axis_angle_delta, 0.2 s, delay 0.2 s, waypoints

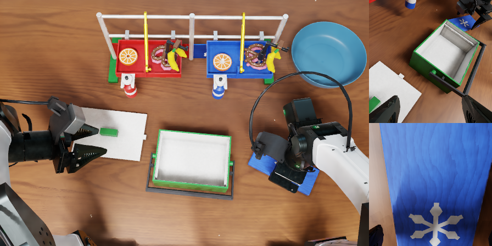R 226 -214 27, 2 1 -100, 88 -47 1, 88. L 241 223 177, 23 -83 -51, -84 -43 32, 54. Camera 28 32 901, 33 1 -94, 1 -100 -1

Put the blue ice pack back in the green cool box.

right position: 0.2 0.0 -1.4; rotation: -0.42 0.91 -0.01 1.6; gripper: 8.8
left rotation: -0.25 0.89 0.39 0.4; gripper: 5.4
